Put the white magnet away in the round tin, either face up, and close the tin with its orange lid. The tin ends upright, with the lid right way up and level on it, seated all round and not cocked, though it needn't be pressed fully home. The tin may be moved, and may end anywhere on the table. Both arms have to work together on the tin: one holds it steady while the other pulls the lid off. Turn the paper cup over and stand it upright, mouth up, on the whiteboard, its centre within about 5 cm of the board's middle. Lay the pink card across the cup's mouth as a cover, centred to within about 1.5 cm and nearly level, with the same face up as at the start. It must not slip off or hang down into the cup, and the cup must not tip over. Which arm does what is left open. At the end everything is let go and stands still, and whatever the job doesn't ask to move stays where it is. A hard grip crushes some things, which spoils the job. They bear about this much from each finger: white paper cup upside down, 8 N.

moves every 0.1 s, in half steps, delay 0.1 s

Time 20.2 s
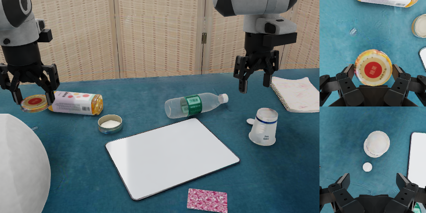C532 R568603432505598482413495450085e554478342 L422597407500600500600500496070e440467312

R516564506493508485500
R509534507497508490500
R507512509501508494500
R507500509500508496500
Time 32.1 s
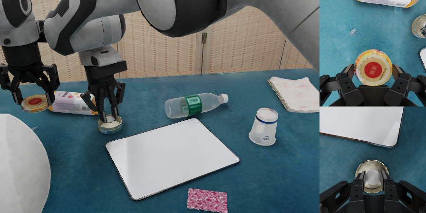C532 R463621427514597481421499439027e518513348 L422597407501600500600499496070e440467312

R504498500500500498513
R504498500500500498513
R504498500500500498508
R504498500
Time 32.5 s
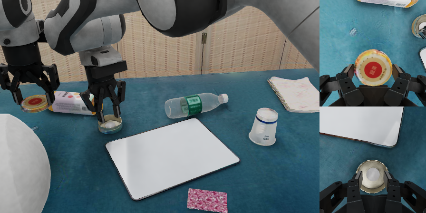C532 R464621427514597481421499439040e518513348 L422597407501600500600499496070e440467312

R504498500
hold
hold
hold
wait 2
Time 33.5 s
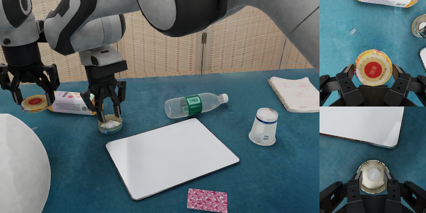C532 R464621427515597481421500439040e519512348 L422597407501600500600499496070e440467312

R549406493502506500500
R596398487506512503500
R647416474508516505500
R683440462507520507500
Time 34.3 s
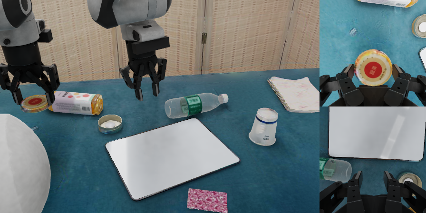C532 R495604430512598486412504453040e533488341 L422597407501600500600499496070e440467312

R691470434511516511500 L593530515
R689470436513516513500 L617540519
R685470438513516513500 L630548523
R683472438513516513500 L632556525
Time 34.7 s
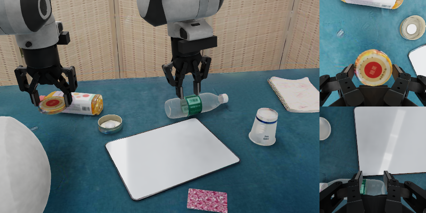C532 R524600427509599491407505463040e546476334 L435599408500600501600500497070e442467313

R681472437513516513500 L618556526
R677474439513516513500 L606554526
R660478441511514513500 L584546528
R642484444511512513500 L567540531
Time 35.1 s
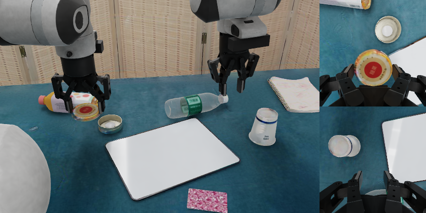C532 R552596423506600496404505474040e558469328 L454605409500600501600500496070e445469318

R608506448509506513500 L547532531
R581526452507502511500 L533526529
R548536457505498509500 L518522526
R528538463503498506500 L510518523
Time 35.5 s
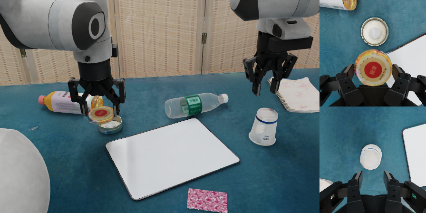C532 R571596420503600499402503479040e566466324 L462608410500600501600500496070e447471321

R509528469503496508500 L504516520
R501520474503498508500 L502514518
R500516478503498508500 L502514518
R498516480503498508500 L502514518
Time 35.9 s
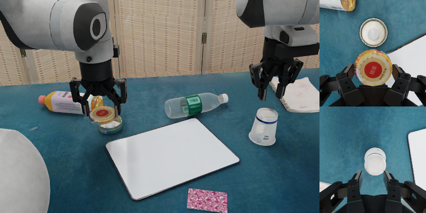C532 R574598419504600499402503479040e567466324 L462608411500600501600500496070e447471322

R498516480503498508500 L502514518
R498516478501498508500 L502514518
R498516478501500508500 L502514516
R498516478501500508500 L503512512
R498516478501500508500 L501508506
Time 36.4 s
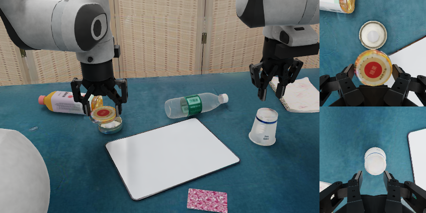C532 R574598419504600499402503478040e567466324 L463609413501600501600499496070e447472323

R498516478501500508500
R498516478501500508500 L498498498
R500514480503500506500 L496494496
R499508486 L496494496
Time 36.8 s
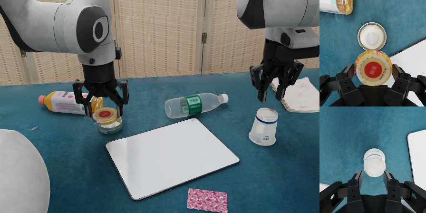C532 R574599418502600499402502478040e567466324 L463611414501600500600499496070e446473325

R497502492 L496494496
R492496495 L496494496
R492494497 L496494496
R492492497 L496494496
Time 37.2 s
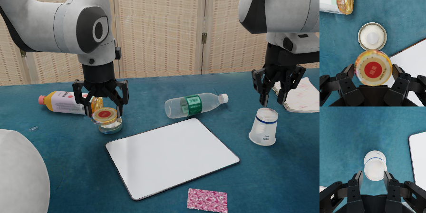C532 R574601416502600500402502479040e567466324 L463611414501600500600499496070e446473325

R492492497 L498492496
R492492497 L498492496
R492492497 L498492496
R492492497 L498492496
R492494497 L498492496
R492494497 L498492496
R494494495 L498494496
R494494495 L499496494
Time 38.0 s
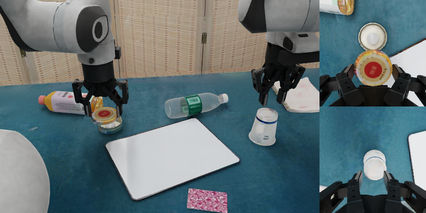C532 R574600417501600500402501479040e567466324 L463610414501600500600499496070e447473325

R496496496 L499498494
R496496496 L499500494
R496496496 L499500494
R496496496 L499500494
R496496496500500502540 L501508514
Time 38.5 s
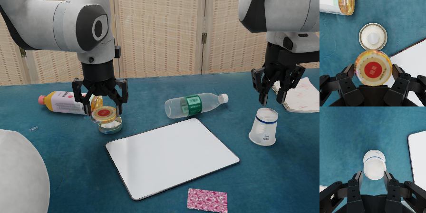C532 R574600417501600500402501479040e567466324 L463610414501600500600499496070e447473325

R496496496500500502540 L500514536
R496514496500500502540 L504524565
R496530498500500502532 L505536589
R498540498500498500520 L508558587
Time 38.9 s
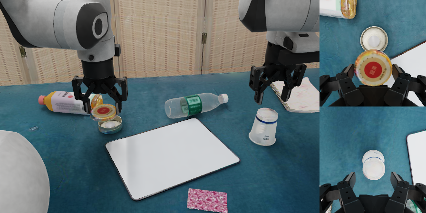C532 R573600416500600501402500479072e567466323 L462609417500600501600500496070e447474326

R500548502498498498507 L509576575
R501548506 L507580551
R503548510497500494500 L507576533
R505544511497500494500 L506560525
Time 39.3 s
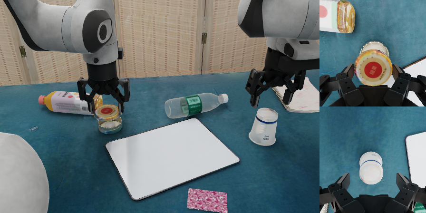C532 R572604415498600501402498478085e566466324 L462616425500600500600500496070e446480335

R505540513 L506546523
R507534513 L506536521
R507528513 L504530520
R507524513 L504530519
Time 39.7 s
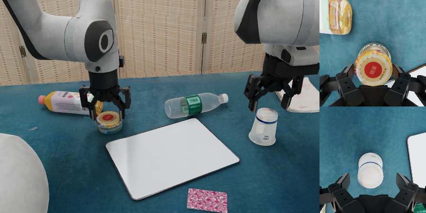C532 R572607414498600501402499478085e565467326 L463621425500600499600500496070e446483338

R507522515 L504534519
R507520515 L504540517
R509520513 L505544515
R509520513 L505552513
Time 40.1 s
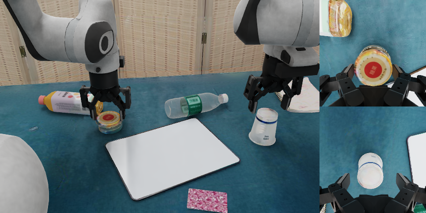C532 R572607414498600501402499478085e564468327 L463622426500600500600500496070e447484339

R509520513 L503558508
R507520513 L501564506
R507520513 L503562512
R507518515 L505560513
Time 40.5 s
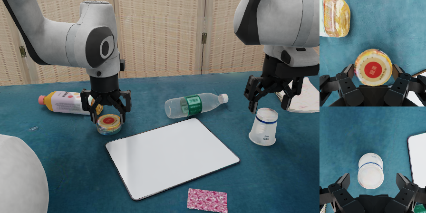C532 R572607414499600500402499478085e564468327 L463625426500600500600500496070e447485340

R507516515 L505558513
R505512515 L505558513
R505512515 L505558513
R505512515 L505542513
R505512515 L505526513
R505510515 L505516513
R505510515 L505506513
R505510515 L505506513
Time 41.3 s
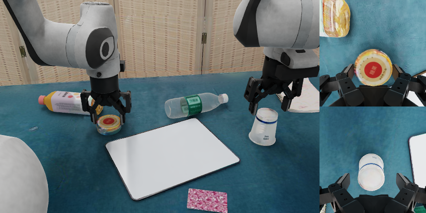C532 R573608414499600500402499478085e564468328 L463625426499600500600501496070e447485340

R503508514 L505508511
R503508514 L505508511
R503508512 L505508511
R503506512 L505508511
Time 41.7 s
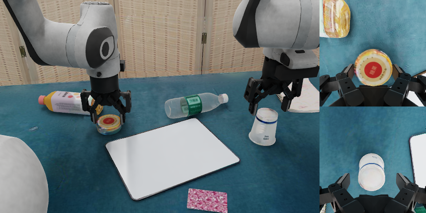C532 R573609415499600500402499478085e564468328 L463625426499600500600501496070e447485341

R503506512 L505508511
R503506512 L505508511
R503506512 L505508509
R503506512 L505510509
R503506510 L505510507
R503506506 L504508504
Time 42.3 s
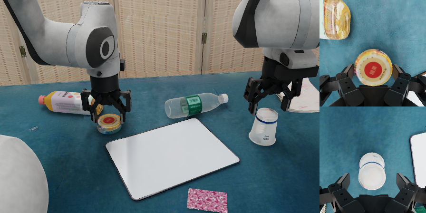C532 R573609415500600500402500478085e563469329 L463625427499600500600501496070e447485341

R502504502 L504508504
L504508502
L504508502
R498496498 L504508502
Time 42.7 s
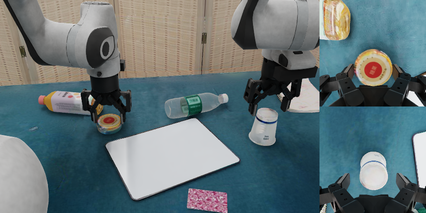C532 R573610416501600500402501478085e563470330 L463625427499600500600501496070e447486341

R498496498 L504508502
R498496498 L504508502
R498496498 L504506502
R498496498 L504506502
R498496498 L504506502
R498496498 L504506500
R498496498 L504506500
R498496498 L504506500
R498496498 L504506500
R498496496 L504506500
R498500498500500502470 L504506500
R498502498500500502470 L502506498
R498504498500500500471 L502506498
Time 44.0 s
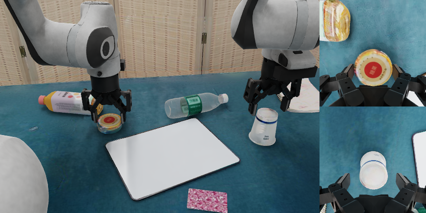C532 R573610417500600500402500478077e563470331 L463625428500600500600500496070e447486341

R500506498500500500486 L502506498
R500512498 L502506498
R500516498 L502506498
R502520498 L502506498
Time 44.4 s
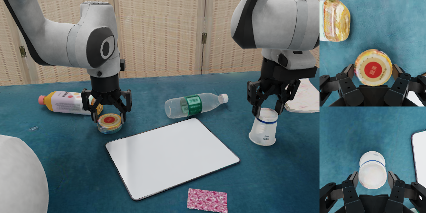C532 R573610417500600500402499478055e563470331 L463625428500600500600500496070e447486341

R504524498 L502506498
R506528499 L502506498
R506528499 L502506498
R508528501 L502506498
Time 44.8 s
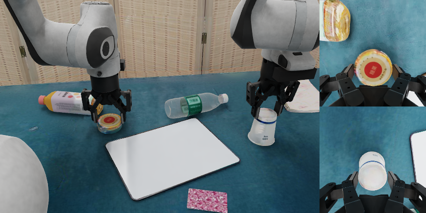C532 R572611416498600499402498478055e562470331 L463625428500600500600500496070e447486341

R508526503 L502506498
R508526505 L502506498
R508526505 L502506498
R508524505 L502506498
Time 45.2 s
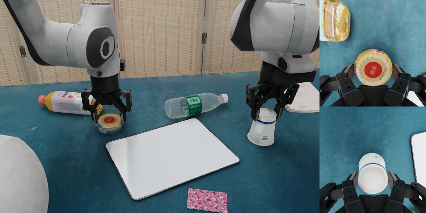C532 R572612415498600499402498478055e562470332 L463625428500600500600500496070e447486341

R509524507 L502506498
R509522507 L502506498
R509520507 L502506498
R509518507 L502506498
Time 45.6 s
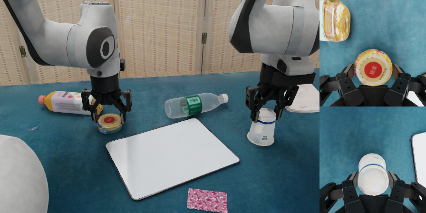C532 R572613415498600499402498478055e562471333 L463625428500600500600500496070e447486341

R507516507 L502506498
R508514505 L502506498
R504512502 L502506498
R504508502 L502506498
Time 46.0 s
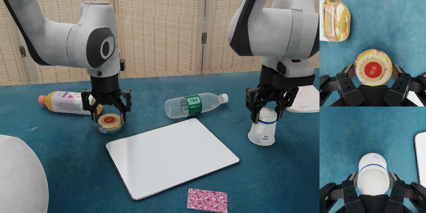C532 R572615416499600499402499478055e561471334 L463625428500600500600500496070e447486341

R504508502 L502506498
R504508502 L502506498
R504508502 L502506498
R504508502 L502506498
R504508502 L502506498
R500500500500500500500 L502506498
L502506498
L502506498
L502506498
R500464500 L502506498498500500515
R500428500 L502506498498500500515
R478390502501504514500 L502506498498500500515
